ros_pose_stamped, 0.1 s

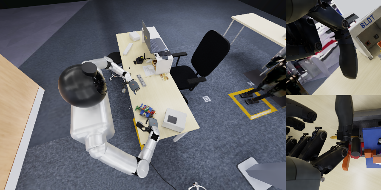R 322 -159 71, -31 13 -94, 40 92 0, 38, tips 22 90 51, 6 152 133, -22 87 78, -43 102 82, -63 120 75. L 330 203 116, 35 -21 -91, -2 97 -23, 37, tips 20 -59 61, 15 -141 138, -18 -101 59, -38 -117 63, -56 -130 67. Camera 177 -462 1081, 19 52 -83, 94 -34 0
right_pose: {position: {x: 0.3223, y: -0.1592, z: 0.0706}, orientation: {x: -0.199, y: -0.965, z: -0.032, w: 0.169}}
right_gripper: {position: 0.0383}
right_thumb: {thumb_x: 0.0218, thumb_y: 0.0896, thumb_z: 0.0505}
right_index: {index_x: 0.0065, index_y: 0.1519, index_z: 0.1325}
right_middle: {middle_x: -0.0224, middle_y: 0.0865, middle_z: 0.0782}
right_ring: {ring_x: -0.0432, ring_y: 0.1022, ring_z: 0.0815}
right_little: {little_x: -0.0628, little_y: 0.1195, little_z: 0.0754}
left_pose: {position: {x: 0.3303, y: 0.2031, z: 0.1163}, orientation: {x: -0.032, y: 0.978, z: -0.114, w: 0.173}}
left_gripper: {position: 0.0366}
left_thumb: {thumb_x: 0.0201, thumb_y: -0.0587, thumb_z: 0.0609}
left_index: {index_x: 0.0151, index_y: -0.1407, index_z: 0.1382}
left_middle: {middle_x: -0.0181, middle_y: -0.1015, middle_z: 0.0588}
left_ring: {ring_x: -0.0375, ring_y: -0.1173, ring_z: 0.0635}
left_little: {little_x: -0.0556, little_y: -0.1296, little_z: 0.0672}

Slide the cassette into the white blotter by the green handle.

right_pose: {position: {x: 0.3223, y: -0.1590, z: 0.0706}, orientation: {x: -0.198, y: -0.965, z: -0.032, w: 0.170}}
right_gripper: {position: 0.0396}
right_thumb: {thumb_x: 0.0218, thumb_y: 0.0900, thumb_z: 0.0503}
right_index: {index_x: 0.0065, index_y: 0.1516, index_z: 0.1325}
right_little: {little_x: -0.0628, little_y: 0.1195, little_z: 0.0753}
left_pose: {position: {x: 0.3296, y: 0.2068, z: 0.1134}, orientation: {x: -0.033, y: 0.978, z: -0.113, w: 0.174}}
left_gripper: {position: 0.0436}
left_thumb: {thumb_x: 0.0201, thumb_y: -0.0589, thumb_z: 0.0613}
left_index: {index_x: 0.0151, index_y: -0.1401, index_z: 0.1380}
